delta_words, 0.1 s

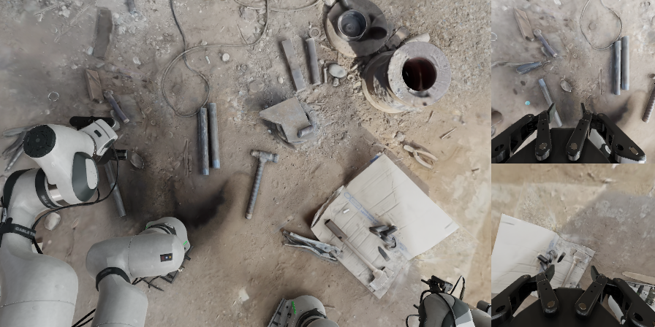R 574 953 -343, 0 100 0, -35 1 -94, 80. L -404 926 100, 2 100 2, 100 -2 -4, 59. Camera 1172, 1 100 8, 100 -1 0

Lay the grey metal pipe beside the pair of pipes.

R right 41 up 21 near 29 ccw 4 open 9 L left 48 down 37 near 21 tipnear 7 ccw 6 open 1
